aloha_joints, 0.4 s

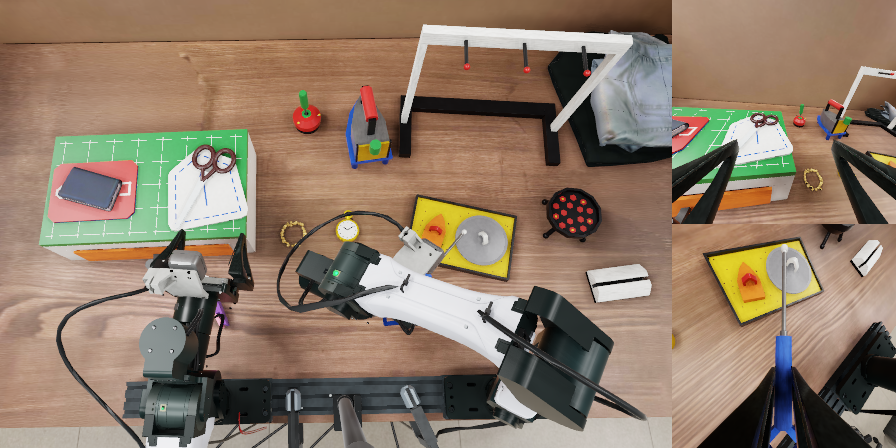R joints 61 100 67 -79 26 103, 173 -94 111, 21 -51 -84, -64 -72 27, 16. L joints -4 1 2 -4 5 -7, 241 224 195, 99 -13 -6, -12 -98 13, 95. Camera 25 35 903, 32 0 -95, -2 -100 0
[-0.062, 0.025, 0.033, -0.070, 0.087, -0.113, 1.00, 1.065, 1.739, 1.174, -1.382, 0.449, 1.798, 0.17]

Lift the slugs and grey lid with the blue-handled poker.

[-0.062, 0.025, 0.033, -0.070, 0.087, -0.113, 1.00, 0.898, 2.058, 1.501, -1.589, 0.346, 1.889, 0.00]
